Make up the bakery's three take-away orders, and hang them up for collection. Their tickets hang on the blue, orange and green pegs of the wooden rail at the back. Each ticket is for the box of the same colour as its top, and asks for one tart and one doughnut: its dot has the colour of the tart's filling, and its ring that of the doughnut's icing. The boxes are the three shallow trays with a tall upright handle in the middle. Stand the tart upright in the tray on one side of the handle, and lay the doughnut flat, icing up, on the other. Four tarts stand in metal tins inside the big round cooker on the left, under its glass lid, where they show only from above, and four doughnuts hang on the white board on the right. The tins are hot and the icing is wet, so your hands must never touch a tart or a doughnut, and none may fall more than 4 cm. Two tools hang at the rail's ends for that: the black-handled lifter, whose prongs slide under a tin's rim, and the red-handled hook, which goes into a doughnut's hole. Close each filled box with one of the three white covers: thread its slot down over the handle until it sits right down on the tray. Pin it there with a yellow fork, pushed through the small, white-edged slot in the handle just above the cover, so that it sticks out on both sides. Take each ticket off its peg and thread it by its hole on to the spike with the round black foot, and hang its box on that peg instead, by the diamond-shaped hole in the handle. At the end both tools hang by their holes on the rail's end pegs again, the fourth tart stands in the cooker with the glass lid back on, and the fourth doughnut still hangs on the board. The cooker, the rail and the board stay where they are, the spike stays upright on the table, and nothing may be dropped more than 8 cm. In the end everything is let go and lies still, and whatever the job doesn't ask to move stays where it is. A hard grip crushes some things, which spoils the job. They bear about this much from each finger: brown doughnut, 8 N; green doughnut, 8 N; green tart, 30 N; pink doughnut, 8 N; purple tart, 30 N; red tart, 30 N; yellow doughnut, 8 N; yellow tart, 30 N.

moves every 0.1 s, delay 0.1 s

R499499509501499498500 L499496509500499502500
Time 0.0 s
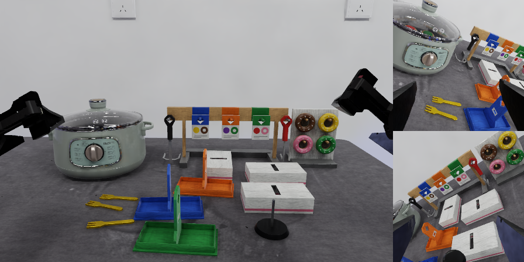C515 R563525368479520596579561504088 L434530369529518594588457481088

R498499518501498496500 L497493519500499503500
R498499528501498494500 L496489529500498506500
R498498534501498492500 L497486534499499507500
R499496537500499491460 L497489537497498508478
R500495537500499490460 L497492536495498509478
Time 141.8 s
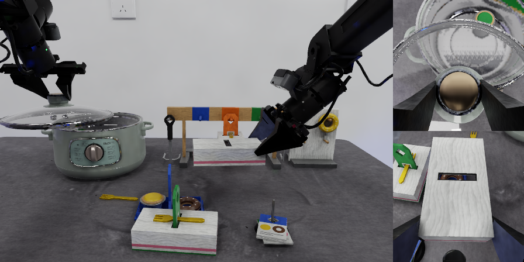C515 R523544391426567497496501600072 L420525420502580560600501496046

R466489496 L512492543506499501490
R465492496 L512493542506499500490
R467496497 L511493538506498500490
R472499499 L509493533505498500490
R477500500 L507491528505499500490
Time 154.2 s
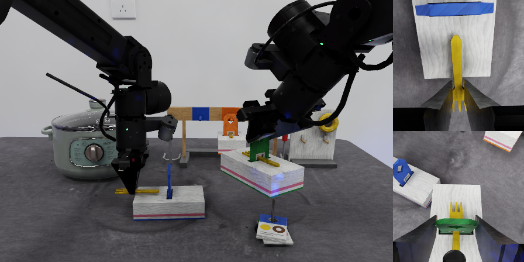C515 R526536377470575559589500545040 L466566385498600500503500400012

R520500536504518502490
R517499538504517502490
R515497540505516502490
R513498540504514502490
R513498541504513502490
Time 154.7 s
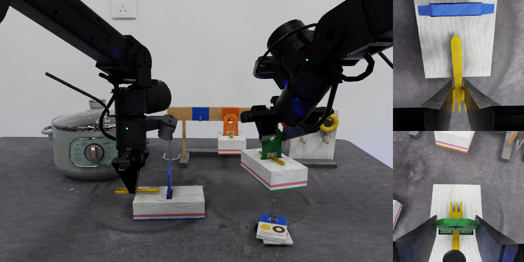C515 R536540391487575565598499521040 L466566385498600501503501400012

R511498541504512501490
R509498541504511501490
R507497540503510501490
R507497540503509501490
R506496535503507500490
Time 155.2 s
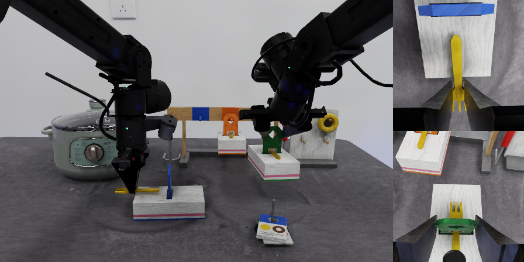C515 R541543408497575566600500505040 L466566385498600501504501400012

R505497530503506500490
R504496528503505500490
R504496529502505500490
R503495531502504500490
R502495529
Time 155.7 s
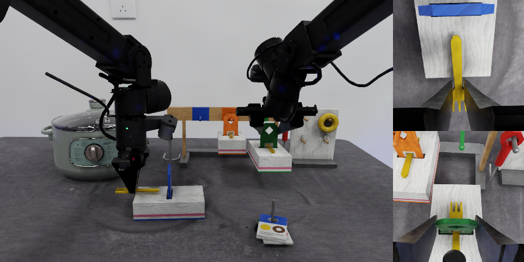C515 R542544421501575566600500498040 L466566385498600501504501400012

R501496523
R501496519
R501495516
R502494515
R502495513
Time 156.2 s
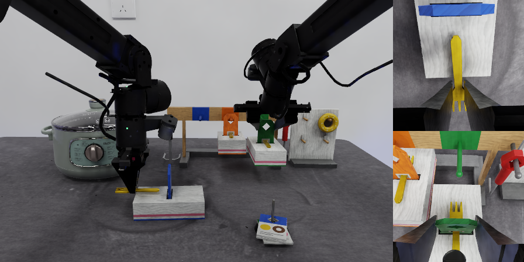C515 R543544430503575567600500496040 L466566385498600501504501400012

R502495512
R501496511
R501495511
R501495512503500500490
R501495509
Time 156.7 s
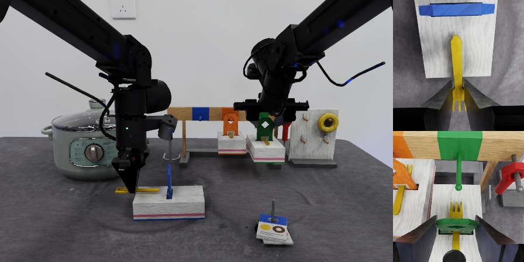C515 R543544434503575567600500496040 L466566385498600501504501400012

R501495507
R501494506
R501494506
R501494505
R500495505
R500496504
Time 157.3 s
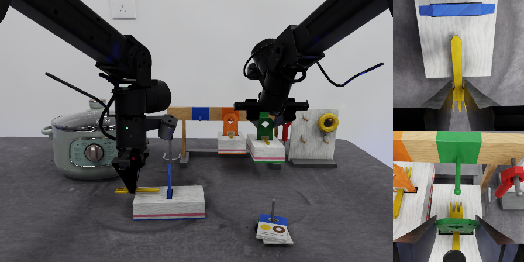C515 R543544435503574567600500496040 L466566385498600501504501400012

R501497503
R501499501
hold
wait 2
R500502508 L505503501
R500504517499501499490 L510505502501501501490
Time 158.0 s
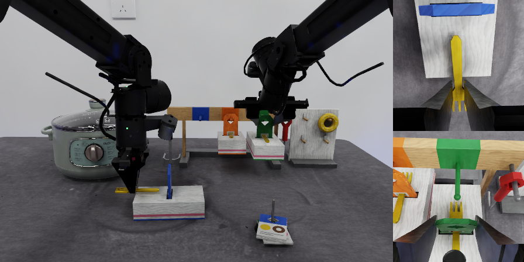C515 R543543436503573569600500496040 L466566386498600501504501400012

R501504523497501499490 L512505500
R502504523495500500490 L512503498
R502503519495500500490 L511502499
R501504515495500500490 L511502499499499501490
R499506508494500500490 L513502499
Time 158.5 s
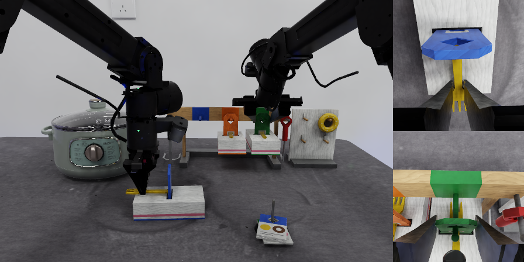C515 R544543447504575566600499495040 L472567386498600502503502400012

R499508503493500501490 L516502499
R500506500495500501490 L514502499
R500504499 L511502499
R499501499499500501515 L505502499
R499501499499500501515 L502502498499501500490
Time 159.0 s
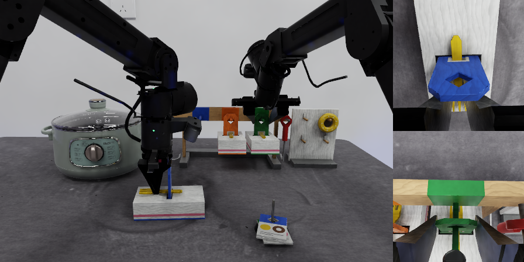C515 R544545450504578562600499495040 L478567386497600502503502400012

R499502499499500501513 L500502498499501500517
R500503497 L500502498499501500517
R499499492 L500501498499500501514
R499494487 L499501497
R499486483 L500493497499501500500
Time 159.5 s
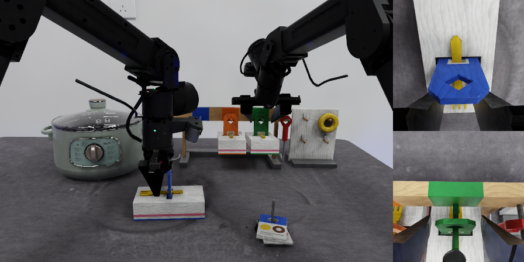C515 R544543449504578563600499494053 L478567386497600502503502400027

R498482482 L501484498
R500480479 L503479499499501495500
R503479476497500499500 L505479499499502491500
R505479477498500499534 L503486500500502488500
R506482480498500499534 L502492501501501488500
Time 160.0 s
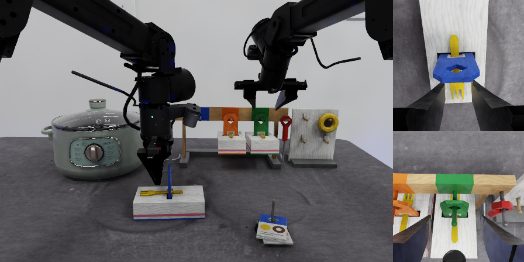C515 R545532441503578563600500495060 L479560386504600501503501400027

R506486484499500500521 L501496501501501489500
R506490486 L501497501501501490500
R504496491 L501498501501501494500
R502501495 L501497501501501489500
R501504497 L500496501501501484500
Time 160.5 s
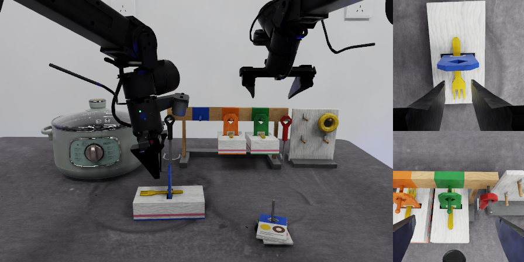C515 R546525436503577564600500494086 L479558386518598502503502400027

R501504497 L500493501502501480500
R500504497 L500493503503501479500
R500504497 L503494501502502478515
R500502498 L503494502502502478515
L503494501502502478524
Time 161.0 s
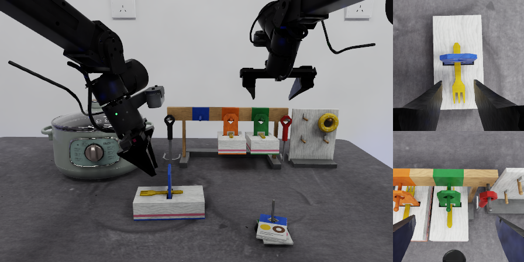C515 R547526436504578563600500494086 L478556386546588503504501400037

L503493501503501478517
L504492500503501478509
L504491500503501479500
L503493500502501480500
L501495500502500482500
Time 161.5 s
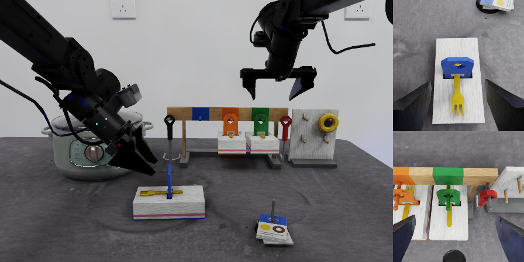C515 R547526435504578562600500494086 L478553386572569504505500400057

L501496501502500489500
L502496501502500495500
L502497500
hold
hold
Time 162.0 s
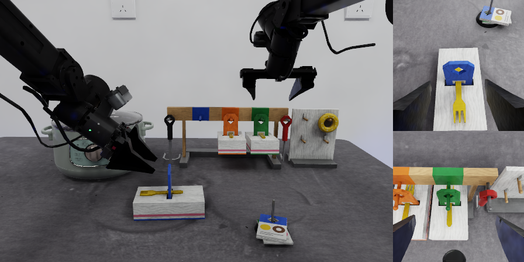C515 R547526435504578562600500494086 L478552386580560505505502400057

hold
L507505501
L514510503499499499500
L519515503
L521516504500499500500
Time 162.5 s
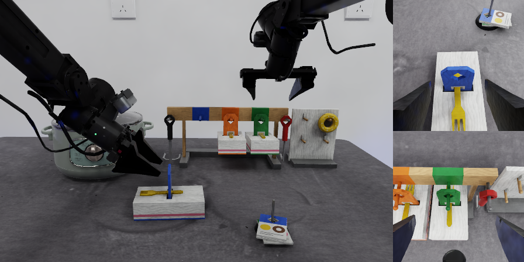C515 R547526435504578562600500494086 L482555386581559504505501400057

L516513503
L510509502501500500500
L504505502501500500460
L501503501500500501460
L500502501500500501460
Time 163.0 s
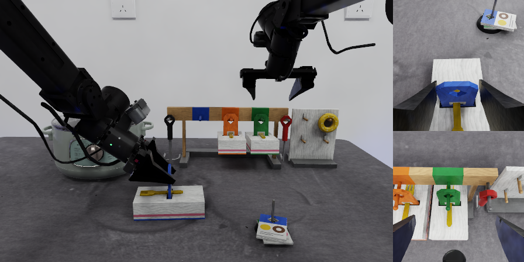C515 R547526435504578562600500494086 L488559386581558504505501400042

L499502500500500501461
L499502500500499501461
L499502500499499501460
L499495502500498502490
L498487503500496502490
L498484506501488501490
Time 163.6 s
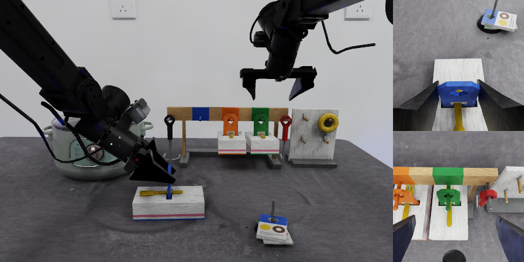C515 R547526435504578562600500494086 L487558386580559505506500400040

L500482509502482499490
L501484511503478497490
L501485513502477497490
L501486515502477497490
L501486515502477497490
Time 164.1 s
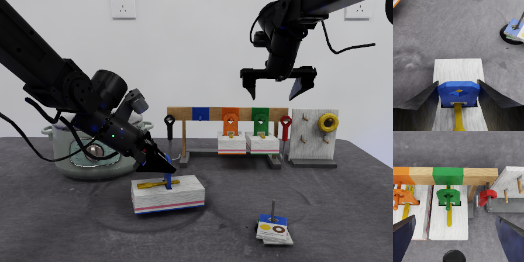C515 R547526435504578562600500494086 L486554388575561528534501406040

L500487515502477497490
L500487515502477497490
L500487515502477497490
L500487515503477497490
L500487516503476497490
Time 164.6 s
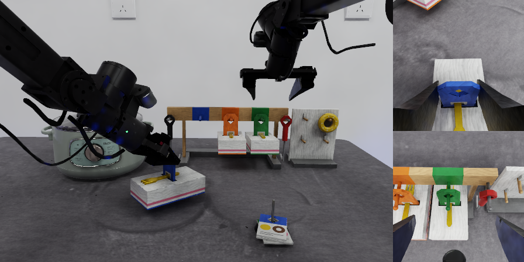C515 R547526435504578562600500494086 L486551393561561551564501423040

L500486517503476497490
L500487518503476497490
L500487518503476497490
L499488517503476498490
L500488517503476498490
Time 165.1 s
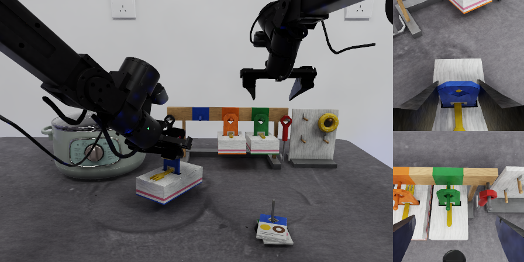C515 R547526435504578562600500494086 L486550398539561568586502449040

L500487518503476498490
L501487519503476498490
L502487520504476498490
L502487521504476498490
L507488524503480498490
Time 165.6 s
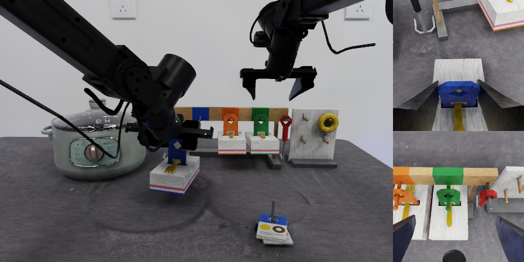C515 R547526435504578562600500494086 L488548405514561578598503481040

L511487527503485499490
L515489531503492499490
L517489533502497499490
L515490535
L514490535
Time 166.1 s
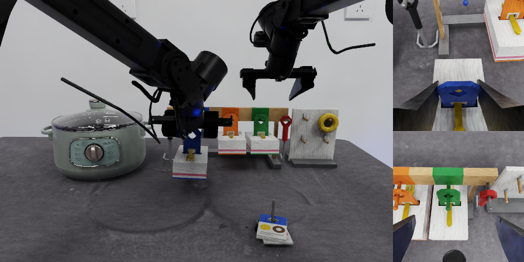C515 R547526435504578562600500494086 L496546417503561579600502495040

L508492523
L503494521
L501494523
L499493524503500499490
L498492521503499499490
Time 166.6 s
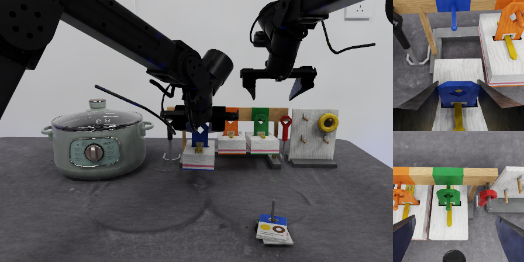C515 R547526435504578562600500494086 L500546427503561579600502495040

L500491519504499499490
L500491516504499499490
L499492514503499499490
L499492513504499499490
L499492513504498499490
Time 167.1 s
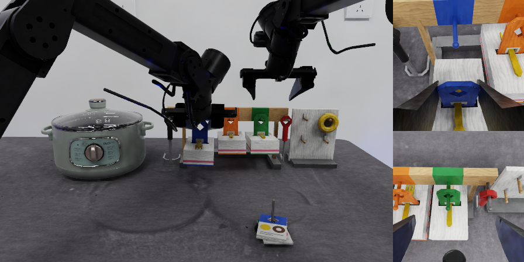C515 R547526435504578562600500494086 L500545433504561579600501494040

L500492513504498499490
L499491513504498499490
L498492510503498499490
L498493507503499499490
L498493505
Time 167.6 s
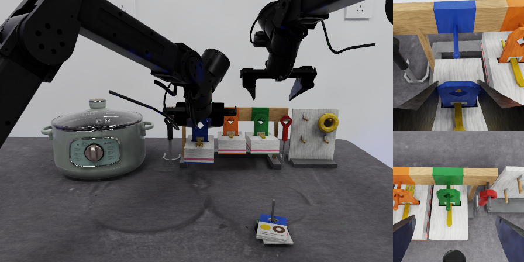C515 R547526435504578562600500494086 L500545436503560580600501495040

L499493505503499499490
L499492505503499499490
L499492505503499499490
L499492505503499499490
L499494504
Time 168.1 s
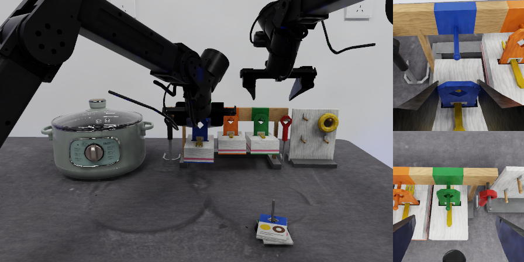C515 R547526435504578562600500494086 L500544437504560580600500495040

L499496502
L499498501
hold
hold
L500499510
L501499519501500501490
